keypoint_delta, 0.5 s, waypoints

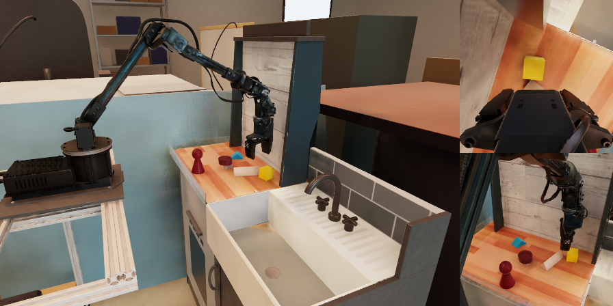R 77 291 783, 0 100 0, -71 0 -71, 56. Camera 362, 0 35 94, 100 0 0

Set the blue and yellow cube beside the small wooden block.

R514514478508500499490500506
